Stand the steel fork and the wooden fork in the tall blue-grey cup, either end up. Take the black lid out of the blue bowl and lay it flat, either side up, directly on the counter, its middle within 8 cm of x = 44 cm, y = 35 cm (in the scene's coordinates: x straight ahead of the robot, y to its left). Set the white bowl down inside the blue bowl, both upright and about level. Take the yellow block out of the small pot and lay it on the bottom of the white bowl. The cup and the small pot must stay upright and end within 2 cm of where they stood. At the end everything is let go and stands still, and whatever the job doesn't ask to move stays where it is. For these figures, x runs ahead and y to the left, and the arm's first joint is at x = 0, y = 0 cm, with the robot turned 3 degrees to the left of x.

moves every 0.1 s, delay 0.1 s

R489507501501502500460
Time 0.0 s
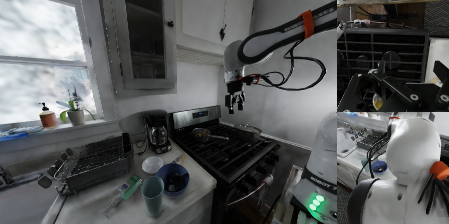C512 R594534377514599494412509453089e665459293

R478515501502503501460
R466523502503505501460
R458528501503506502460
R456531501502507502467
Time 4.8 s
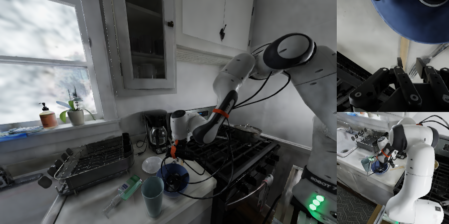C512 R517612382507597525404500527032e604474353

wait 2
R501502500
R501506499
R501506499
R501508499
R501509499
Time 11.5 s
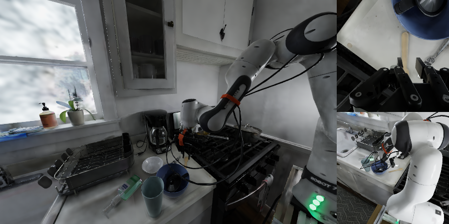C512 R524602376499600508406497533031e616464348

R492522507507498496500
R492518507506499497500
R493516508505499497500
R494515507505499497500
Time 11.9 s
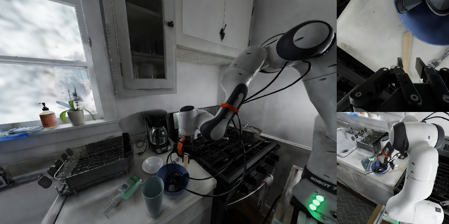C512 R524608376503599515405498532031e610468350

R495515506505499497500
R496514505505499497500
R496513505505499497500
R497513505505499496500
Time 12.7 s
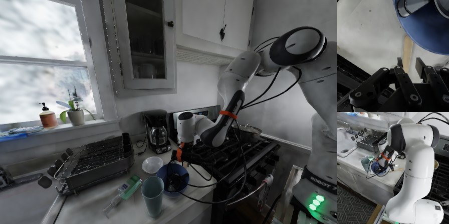C512 R523614377505598521405498530031e606471350

R498503506502500497500
R499503506502500497500
R499503505
R499502503
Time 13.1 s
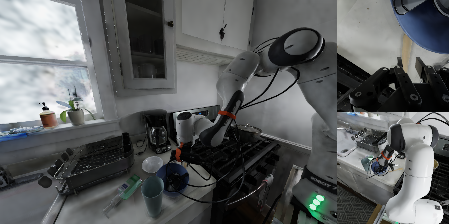C512 R523615378506597522405499530031e605472350

hold
hold
hold
hold
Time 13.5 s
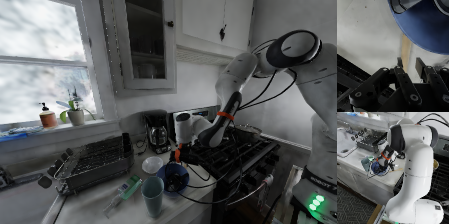C512 R522615378507597523405500530031e604473351

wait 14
R502502500
R503505501501499500500
R503505502
R503508502
R503510501501500500500
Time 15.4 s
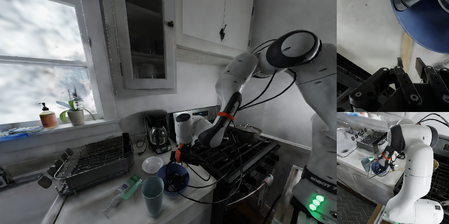C512 R523616379508597524404500529031e604473351

R501510500
R500512499
R499514498
R498514498
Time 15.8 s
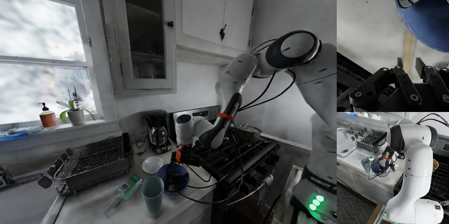C512 R524617380509596525405501530031e603473351

R497514498
R496514498
R495514498
R494514498
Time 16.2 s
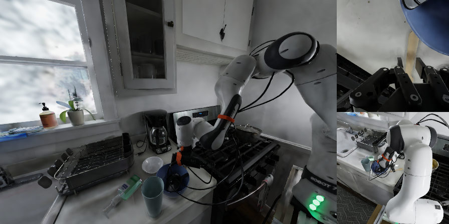C512 R525619380510596526405502530031e603474351

R493513498499499503500
R492511498499499503500
R492509498499499503500
R493508498498499502500
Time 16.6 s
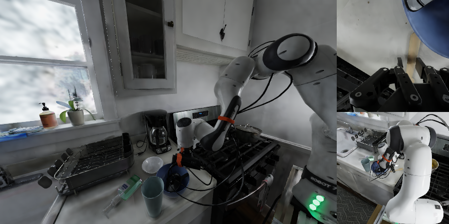C512 R525620380510596526405501530031e602474351

R493507499498499502500
R493507499498499502500
R494507499
R495505500
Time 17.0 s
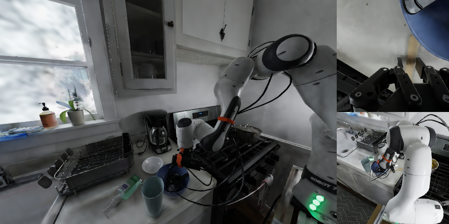C512 R525621379508596526404500530031e601475351

R496503500
R497502501
R499502500
R500502500
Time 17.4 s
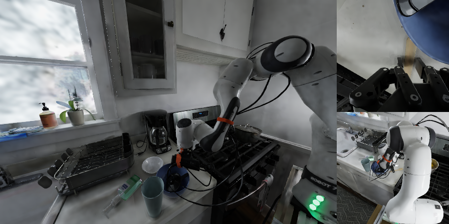C512 R524622379507597525404500530031e601475352

hold
hold
R500501500500500500469
R500501500500500500469
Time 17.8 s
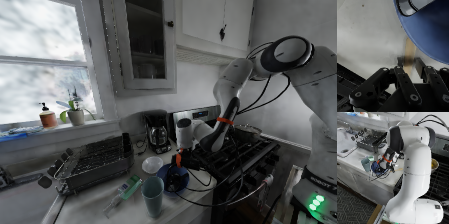C512 R523622379507597525404500529029e601476352

R501499499500500500472
R502499499500500500482
R502499499500500500484
R502499499500500500484
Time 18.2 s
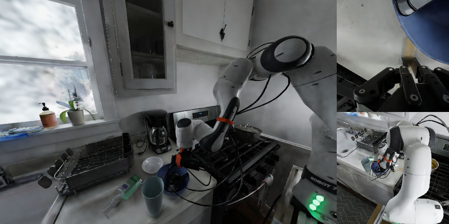C512 R523622379507597525404500529016e601475352

R502499499500500500484
R502499499
R502499499
R502499499
R502499499
R507490500
R511481502
R515465502495501502490
R518450502491503504490
R518433497485504507490
R517422493481505509490
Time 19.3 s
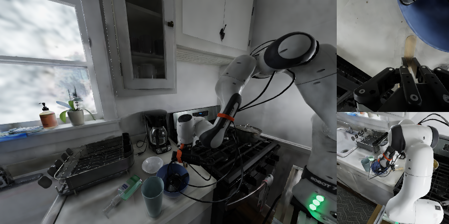C512 R524618380506598521404500529016e604473352

R512419484479505510490
R508420478479504510490
R501425468479504509490
R495430459479503508490
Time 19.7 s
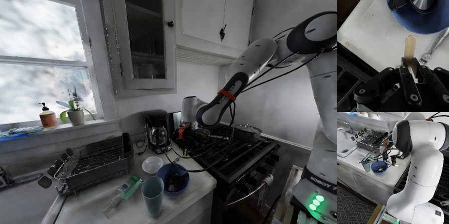C512 R523594378493600497407494536016e619462347

R487435452479503507490
R480439449479503507490
R472442447479502507490
R467445446479502507490
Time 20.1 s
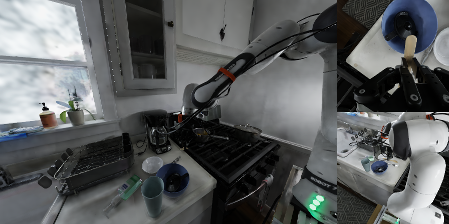C512 R517577366482596479409492542016e625458340

R468452449482501506490
R470459453484501505490
R472463456485501504490
R481472466488500502490
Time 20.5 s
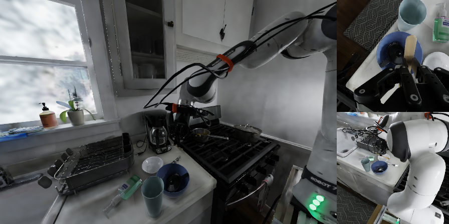C512 R507565354474590466411491545016e626457338

R479474465488500502490
R476474463487501502490
R471472457485501503490
R477476464487501502490
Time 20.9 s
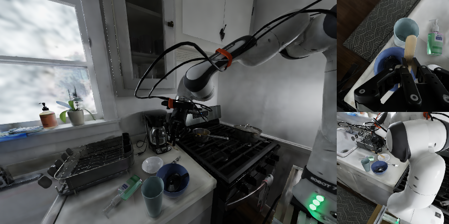C512 R500560347470586460412491547016e625457338

R476477463486501502490
R473477461484501503490
R469475456482502504490
R475478464485501503490
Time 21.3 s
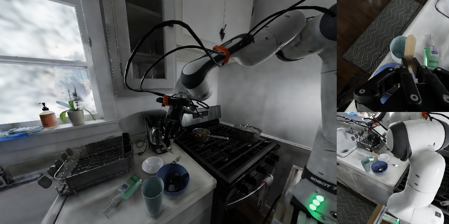C512 R493556339465581452413492549016e623458339

R473482464483502505490
R472485465482502506490
R472487466482502507490
R474493470482502508490
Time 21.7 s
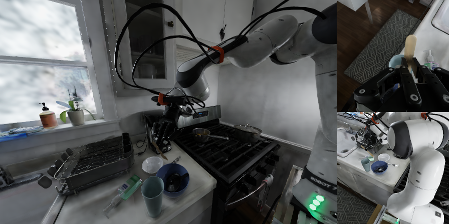C512 R488553332462573444414495551016e620460341

R477497474482502508490
R480499478484502507490
R483498482486502506490
R486496486488502506490
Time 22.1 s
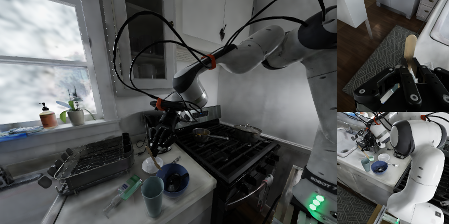C512 R482556325456561435416497554016e616463346

R488494489489501506490
R490493491490501505490
R491494492490501505490
R491494492491501505490
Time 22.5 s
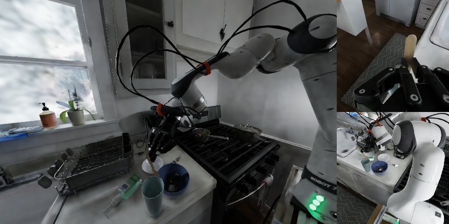C512 R481559323453555431417498555016e614466350

R492492492492501504490
R493489492493501503490
R493486493495501503490
R493484493496501503490
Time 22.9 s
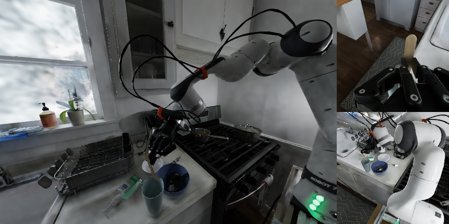C512 R480561323452551429417499556016e613468353

R493483493496501503490
R494484493496501503490
R495487495497500502490
R498492498
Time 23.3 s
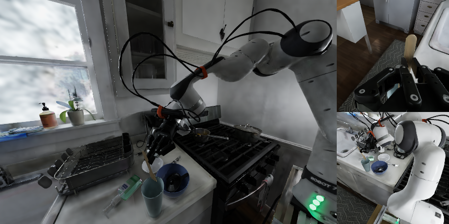C512 R479559322450549428418499557016e613468353

R499495499
R501498499
R502499499
R502500499
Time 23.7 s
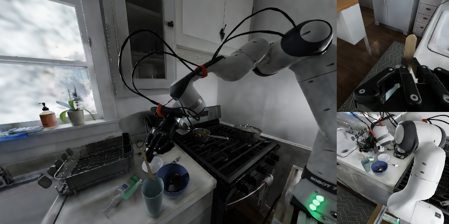C512 R478557322449548428418499557016e613468353

R502500499
R502500499
hold
hold
hold
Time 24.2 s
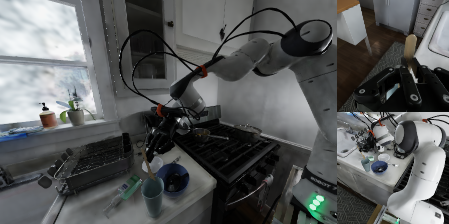C512 R478557322450547428418499557016e613468353

hold
R499514500
R498526500
R498540501
R497551501
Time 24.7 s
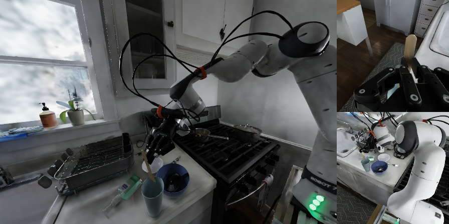C512 R479560321450546427417500556016e612469355

R495548501
R494549500
R493545500
R492541501502502500490
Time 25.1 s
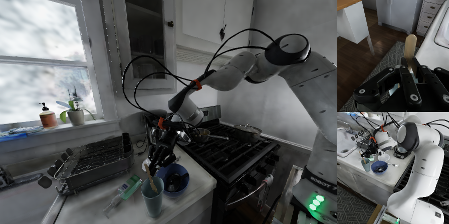C512 R480573321451546425417501555016e608475360

R491529502502502500490
R491525502503502500490
R491523502503502501490
R492522502504502501490
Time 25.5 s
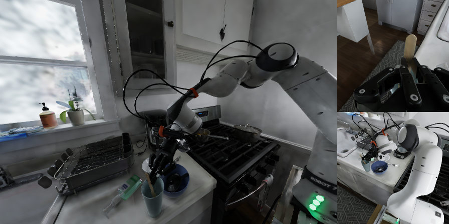C512 R480582321451545425417502555016e604480363

R493521501504502500490
R493517502503502500490
R494515502503502500490
R494514502504502500490
